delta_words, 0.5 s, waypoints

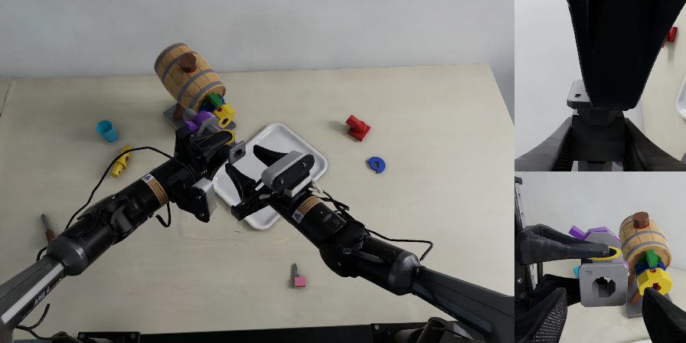R -21 569 299, -68 16 72, 74 17 65, 59. L -64 573 331, 71 18 68, -1 97 -24, 34. Camera 857, 0 90 44, 100 0 0

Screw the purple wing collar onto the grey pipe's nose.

R right 0 tipaway 0 close 1 L right 5 down 1 near 4 cw 1 close 13
